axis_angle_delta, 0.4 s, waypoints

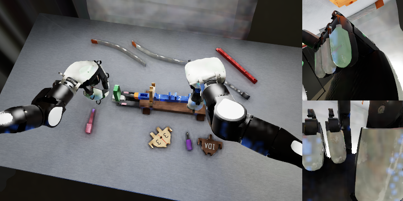R 460 -60 127, 3 45 -89, -100 -4 -5, 39, tips 39 105 69, 42 43 78, 24 77 -1, 40 74 -13, 55 71 -26. L 480 212 36, 9 -72 -69, 99 10 3, 0, tips 22 -82 78, 23 -60 82, 15 -74 13, 32 -73 3, 49 -72 -7. Camera 152 16 750, 40 6 -92, 14 -99 0

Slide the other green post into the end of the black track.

right position: 0.9 3.7 -3.9; rotation: -0.59 0.74 -0.31 2.9; gripper: 3.6; index: 0.0 -0.1 0.0; ring: 0.0 0.0 0.0
left position: -0.1 -1.1 -0.3; rotation: -0.96 0.11 -0.25 0.5; ring: 0.0 0.0 0.0
